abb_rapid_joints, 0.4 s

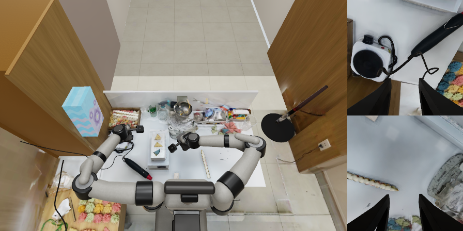R joints -80 39 -85 -129 0 49 -65, 313 -4 234, 0 1 -100, 85 53 1, 35. L joints -86 84 -85 -115 12 34 -67, 341 344 285, 0 0 -100, -97 -26 0, 33. Camera -111 47 1346, 50 2 -86, 1 -100 -1
T_ROB_R: MoveAbsJ [-79.9,39.0,-85.1,-128.9,-0.3,48.7,-65.3], vmax, fine, tool0;
T_ROB_R: g_MoveTo 35.2;
T_ROB_L: MoveAbsJ [-86.2,84.0,-85.1,-115.0,11.8,33.8,-67.1], vmax, fine, tool0;
T_ROB_L: g_MoveTo 33.3;

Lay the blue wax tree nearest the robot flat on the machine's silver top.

Stop;
